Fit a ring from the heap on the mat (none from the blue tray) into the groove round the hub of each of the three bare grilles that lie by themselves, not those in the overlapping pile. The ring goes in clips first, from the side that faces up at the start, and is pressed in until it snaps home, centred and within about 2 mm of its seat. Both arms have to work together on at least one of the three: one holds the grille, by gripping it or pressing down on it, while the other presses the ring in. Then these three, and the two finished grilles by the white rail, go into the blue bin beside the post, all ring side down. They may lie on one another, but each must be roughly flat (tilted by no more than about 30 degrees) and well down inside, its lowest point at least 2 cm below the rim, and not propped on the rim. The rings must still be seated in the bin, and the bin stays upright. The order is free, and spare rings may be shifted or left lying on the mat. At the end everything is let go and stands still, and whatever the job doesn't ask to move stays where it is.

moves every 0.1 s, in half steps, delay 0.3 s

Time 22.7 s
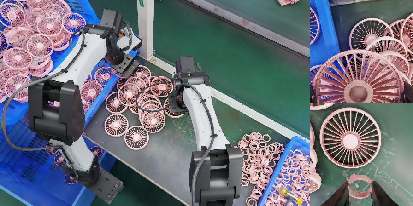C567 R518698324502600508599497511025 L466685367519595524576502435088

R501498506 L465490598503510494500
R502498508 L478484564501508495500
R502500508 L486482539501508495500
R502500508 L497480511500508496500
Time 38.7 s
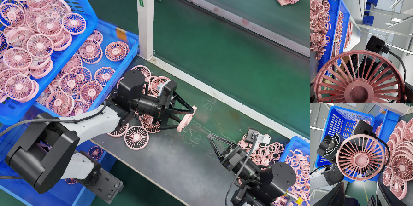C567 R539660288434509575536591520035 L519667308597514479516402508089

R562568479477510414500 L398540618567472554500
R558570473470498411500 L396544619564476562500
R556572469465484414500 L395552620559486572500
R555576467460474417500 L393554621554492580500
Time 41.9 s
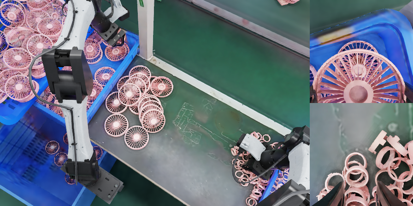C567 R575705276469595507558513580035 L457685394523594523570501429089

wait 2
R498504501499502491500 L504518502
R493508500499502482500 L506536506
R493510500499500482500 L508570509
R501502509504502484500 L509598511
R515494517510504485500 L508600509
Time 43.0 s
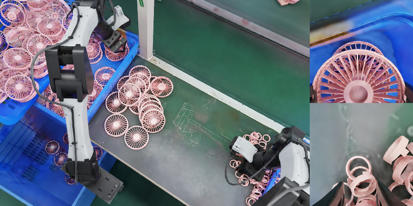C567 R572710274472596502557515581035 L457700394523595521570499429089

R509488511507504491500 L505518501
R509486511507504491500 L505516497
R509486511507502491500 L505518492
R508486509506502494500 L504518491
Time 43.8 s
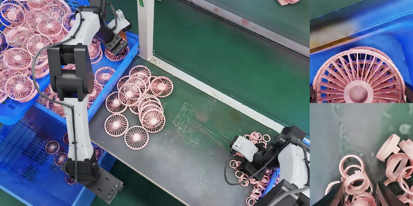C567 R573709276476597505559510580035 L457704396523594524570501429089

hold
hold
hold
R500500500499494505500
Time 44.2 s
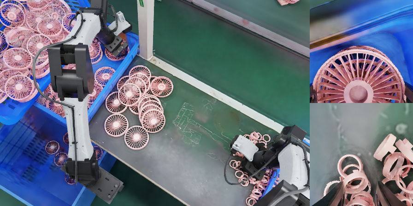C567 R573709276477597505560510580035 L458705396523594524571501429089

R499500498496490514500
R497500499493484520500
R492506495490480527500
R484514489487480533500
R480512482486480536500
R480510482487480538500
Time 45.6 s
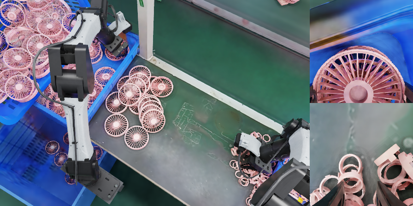C567 R574709277456589491535527590035 L458705396523594524571501429089

R487508487492500514500
R488506488494500513500
R494504494497500506500
hold
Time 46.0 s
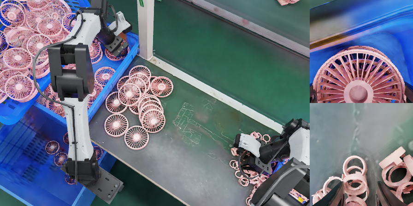C567 R573709276453587489534530589035 L458705396523594524571501429089

hold
hold
hold
R501498502507502496500
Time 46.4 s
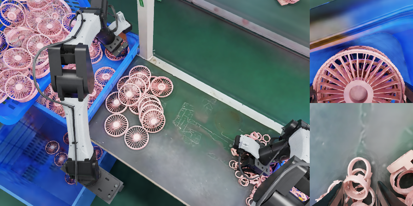C567 R572709275450586487533532589035 L458705396523594524571501429089

R501498502517504493500
R501498502525508487500
R506494506534508482500
R514488515540508477500
R517488520543508475500
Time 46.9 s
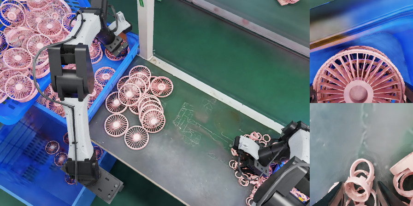C567 R570710273449585490534531589035 L458705396523594524571501429089

R515490521540508477500
R516492523538508478500
R517492525529504483500
R515492521522502487500
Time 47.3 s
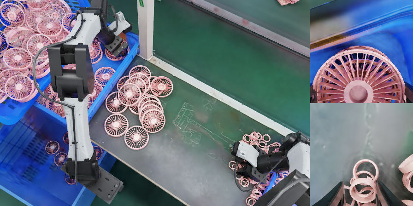C567 R570710272455589505540515590035 L458705396523594524571501429089

R514492520516502488500
R509492515513502490500
R507490512509502492500
R507490512509500492500
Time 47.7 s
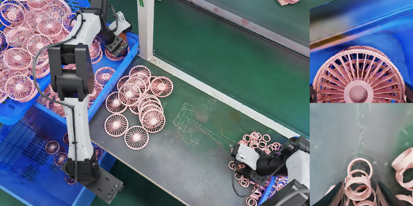C567 R571710274459590513542506591035 L458705396523594524571501429089

R505490509508500493500
R503494505505500497500
hold
hold
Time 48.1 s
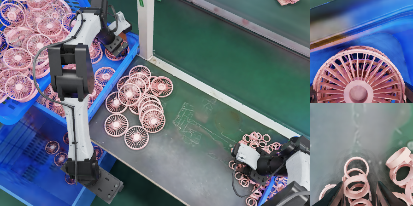C567 R572709275462591516542501591035 L458705396523594524571501429089

hold
hold
hold
hold
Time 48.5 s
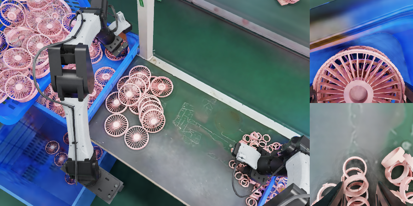C567 R572709275463591518542500591035 L458705396523594524571501429089

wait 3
R499504498495500503500
R499504498491498505500
R499506498486498508500
R499506498485496509500
R498506497483496510500
R496506493481496511500
R495506491481494511500
R496506489481494511500
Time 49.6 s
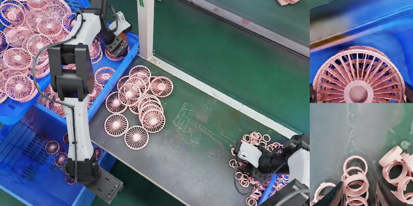C567 R573709276459590514542505591035 L458705396523594524571501429089

R495506487480492509500
R495506487478492510500
R494504485483492507500
R492504486486494504500
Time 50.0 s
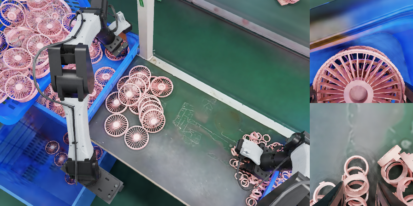C567 R573709276454588509541512590035 L458705396523594524571501429089

R491504485488494503500
R495504487489494502500
R496504489491494501500
R498504492493496500500
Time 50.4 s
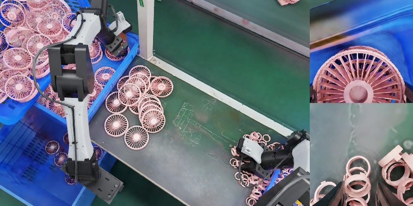C567 R573709276452587505540517590035 L458705396523594524571501429089

R499502494
hold
hold
hold
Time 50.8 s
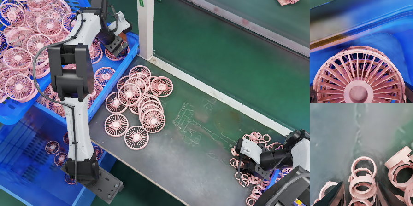C567 R572710275451587501538520590035 L458705396523594524571501429089

hold
hold
R501500502500500500485 L500500500500500500514
R501500502500500500485 L500498500500500500507
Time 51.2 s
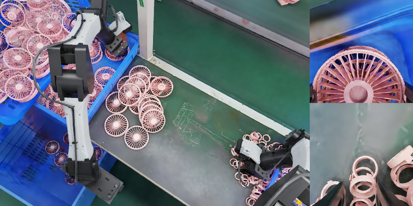C567 R572710275451587500538521590035 L458705396523594524571501429089

R500500500500500500492
R498500501500500500494 L499494505
R500502500500500500494 L497494506
R500502500500500500494 L497494506
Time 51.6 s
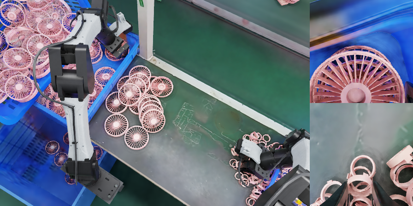C567 R572710275451587500538521590026 L458705395523594523570500429096

R500502500500500500504 L497494506
L497494506
R504482500 L495474503
R510462501 L495456499
R485444506 L493420483
R457432509 L491390468
R403428513 L490382467
R364424522 L491384473507500500500
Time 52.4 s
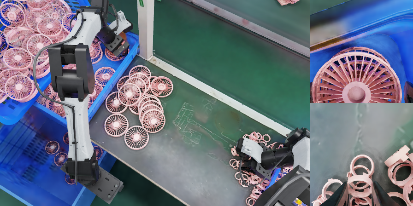C567 R573707276451587500537521590026 L458703395523595523570500429096

R348436525498526497500 L487416466507498500494
R352454529498548492500 L485450451503494501494
R372474534495574484500 L475468410500486500481
R383484546497588479500 L467468382500478500484
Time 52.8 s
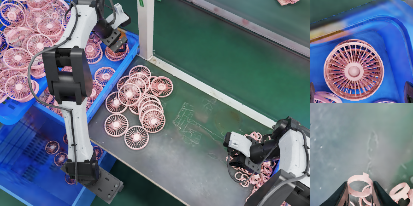C567 R555698278453588496533522592026 L458689392523594524571501429093

R391490555497598476500 L469460365503472498475
R396494559496604474500 L476452370507468496483
R401496561498608473500 L499464373492470482477
R402494562498610473500 L516482370471474466485
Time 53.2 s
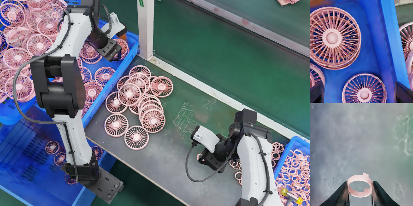C567 R531695279463593501559523578026 L454687371521596519575496434067

R404492561500610472500 L535498363453476451478
R404490561502612471500 L550508345441478444485
R401488568504612472500 L563504332437478440478
R400492564504612472500 L570492331437478437485
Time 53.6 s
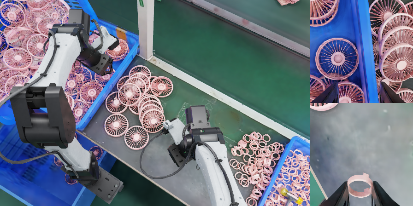C567 R510697283481598505587515546026 L453683353528595515583484446038

R407496555505594476500 L566494345440478438483
R416500547506576483500 L563502356443478439490
R441500535507554489500 L556524383459484454500
R459500529509536495500 L547540407477490469500
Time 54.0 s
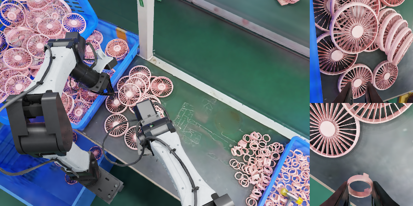C567 R489697291499600506600501506026 L461687328552585491578449465009

R483494522508524498500 L538552435496496481500
R493492523509516499500 L530564457505496488500
R500490523512512500500 L524556474507496491500
R500490523512508500500 L520544486508496493500
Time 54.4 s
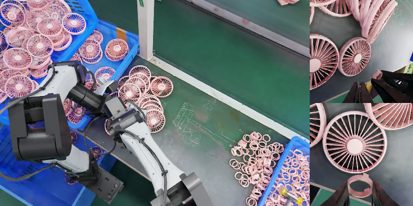C567 R480699293505600504599496487026 L467696310565573478571431483003

R498490524512506500500 L515522498508496493500
R497490523512504500500 L513508499505498492500
R496492521511504503500 L512500497500498493500
R496494516508502502500 L511498491498498492500
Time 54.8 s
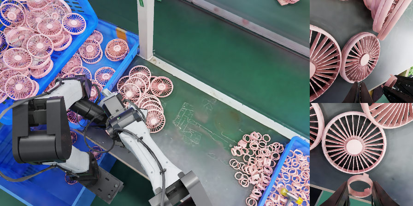C567 R480699293506600504599495484026 L469704307566573481570432481003

R495494512506502503500 L512496488495498491500
R498496508 L511496487495498491500
R499496505 L509496488494498494500
R498496501 L507498489495498496500
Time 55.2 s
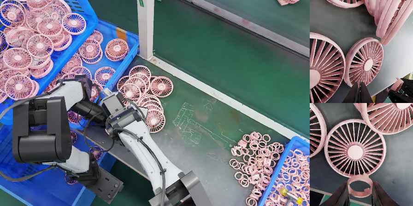C567 R480699295506600507598495482026 L469705308566573483570432479003

R499496498 L505498492
R501496497 L501498495
hold
hold
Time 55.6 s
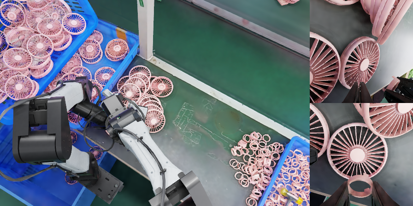C567 R480699296505599509598496482026 L470704307568571482568429481003

hold
hold
hold
hold
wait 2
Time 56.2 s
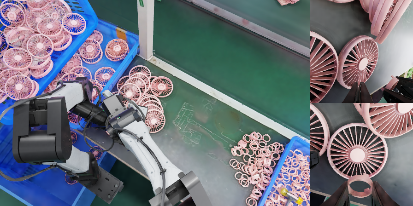C567 R480699296505599509598496482026 L470704306569570482568429482003

hold
hold
R501504497
R501504497
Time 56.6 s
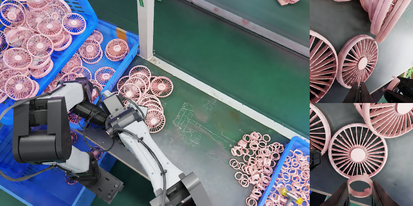C567 R480698296505599509598497482026 L470704306569570481568429482003

R500510507491500505500 L501512497
R500518519485500509500 L500524493
R495528524480498514500 L500534493
R496540528477498516500 L500538496
R495552515480496509500 L499538503
R492552502485496506500 L499536505
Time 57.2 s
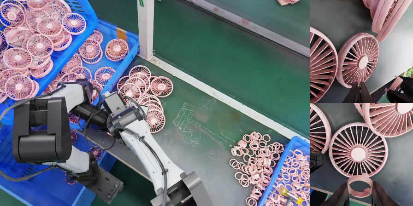C567 R480698298501600507598500481026 L470706304569570481568429483003

R490544499490496503500 L500532507
R491540501495496503500 L500532507
R493538500494496501500 L500524507
R495536496493496500500 L500518507
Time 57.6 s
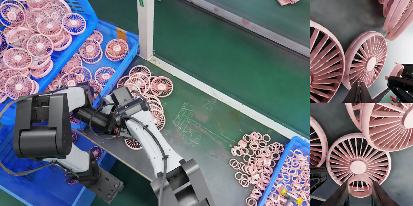C567 R480702300497600500598503481026 L470710304569570481568429483003

R495532496493496500500 L499512505
R495530496493498500500 L499512503
R496530498493498500500 L499510503
R495530496493498500500 L500510500
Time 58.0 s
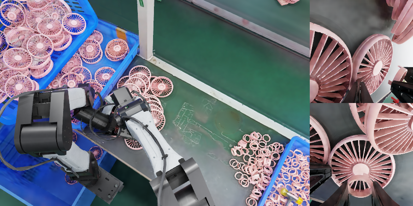C567 R480703301497600501598503481026 L470712304569571482568429482003

R498524497493498500500 L500506500
R497512499 L500504500
L500504500
R498496504 L500504500
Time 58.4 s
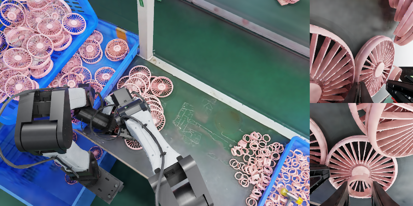C567 R480707300497600498598502482026 L470712304569570482568429482003

R499496503 L500504500
R499496503 L500504500
R499496503 L500504500
R499496503 L500504500
R499496503 L500504500
L500504500
L500504500
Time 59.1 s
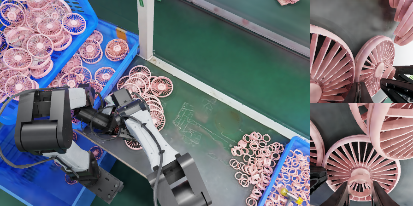C567 R479707300497600497598502482026 L470712304569570482568429482003

L500504500
L500504500
L500504500
L500504500
L500504500
R501504502 L500504500
R502508503 L500504500
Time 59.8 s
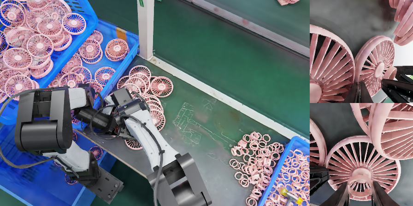C567 R479707300497600497598502482026 L470712304569570482568429482003

R502512503 L500504500
R502518503 L500504500
R502520503 L500504500
R502524503 L500504500
R505528501 L500504500
R505534497 L500504500
R503530498 L500504500
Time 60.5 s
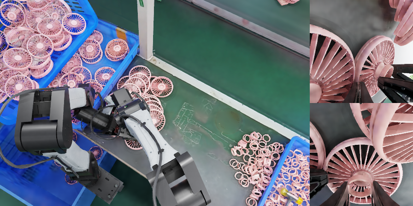C567 R479708301497600498598503482026 L470712304569570482568429482003

R502524499 L500504500
R502516499 L500504500
R502516499 L500504500
R502516496 L500504500
